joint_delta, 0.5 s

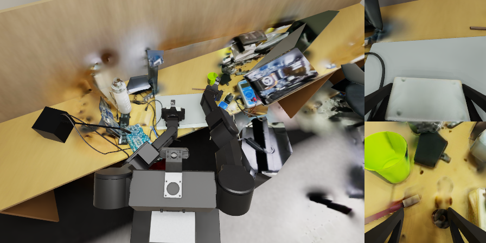R joints -56 3 49 -25 -56 -40 21, 701 -237 33, 66 -33 -68, -44 -90 1, 60. L joints 27 0 -44 71 17 42 -34, 561 27 35, 85 1 -53, 1 -100 0, 90. Camera -149 -18 1205, 47 -1 -88, 2 -100 2

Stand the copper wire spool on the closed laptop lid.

R501494503504499495510501 L500500500500500500500510
